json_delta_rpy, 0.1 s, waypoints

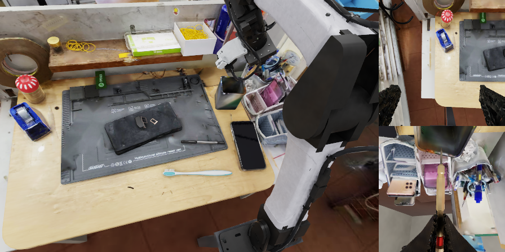R 402 -353 191, 3 -59 -81, 100 -2 5, 9. L 274 285 327, 50 2 -87, -1 -100 -2, 94. Camera 53 2 565, 45 -25 -86, -27 -95 13

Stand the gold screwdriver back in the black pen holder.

{"right": {"position": {"x": 15.0, "y": 8.7, "z": 7.6}, "rotation": {"roll": -5.8, "pitch": -6.9, "yaw": 9.7}, "grip": 0.00}, "left": {"position": {"x": -0.1, "y": -0.1, "z": 0.0}}}
